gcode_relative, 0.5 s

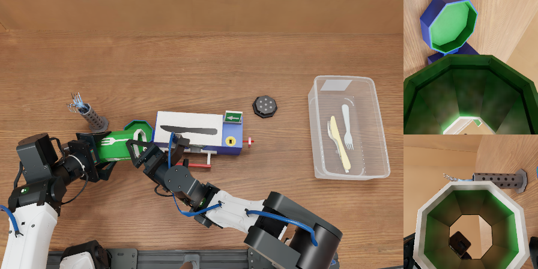R 272 138 165, 62 77 -16, -5 -16 -99, 89. L 285 213 155, 63 -50 -60, 74 12 67, 75. Camera 53 -32 861, 35 1 -94, -1 -100 -1

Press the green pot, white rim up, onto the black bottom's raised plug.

T1 G91 G1 X8.7 Y12.6 Z-2.7 A0.0 B0.0 C0.0 S89.8
T2 G91 G1 X-0.3 Y-0.1 Z-0.3 A0.0 B0.0 C0.0 S34.1
